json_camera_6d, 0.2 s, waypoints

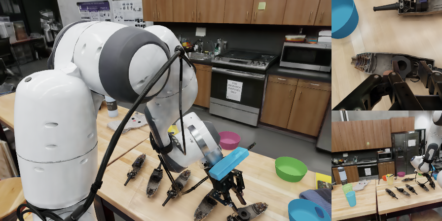R 241 311 730, 53 85 -2, -79 48 -37, 34. Camera 676, -4 -90 -43
{"arm": {"position": [0.241, 0.311, 0.730], "rotation": [0.306, -0.217, -0.927, -0.792, 0.483, -0.374], "gripper": 0.034}}

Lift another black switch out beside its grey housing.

{"arm": {"position": [0.249, 0.314, 0.735], "rotation": [0.293, -0.229, -0.928, -0.798, 0.476, -0.370], "gripper": 0.034}}
